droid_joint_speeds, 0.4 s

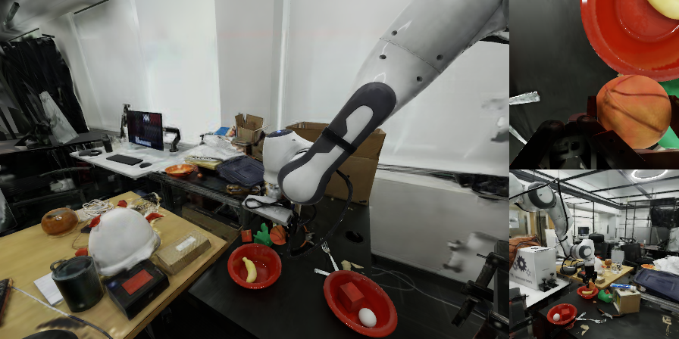R joints 15 52 -4 -97 -7 148 96, 645 121 136, 1 -10 -100, 98 20 -1, 61. Camera 331 521 563, 69 -63 -36, -67 -74 1

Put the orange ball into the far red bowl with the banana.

[0.05, 0.21, 0.03, 0.22, 0.28, 0.02, 0.52, 0.53]
